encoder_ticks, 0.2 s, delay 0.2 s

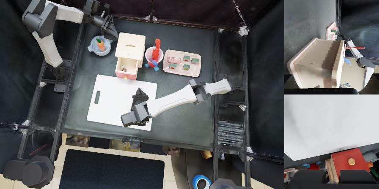R joints 26 146 137 -85 41 -59, -68 9 110, 62 22 -75, -3 96 26, 2. L joints 63 108 53 1 72 -40, 218 165 107, -25 -93 -25, -4 -25 97, 45. Camera -294 -23 954, 23 1 -97, 9 -100 1
2343,3713,3604,1082,2513,1374,2,2766,3276,2657,2065,2862,1591,45

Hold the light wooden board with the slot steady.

2297,3768,3649,1177,2546,1290,3,2748,3278,2647,2145,2846,1526,45
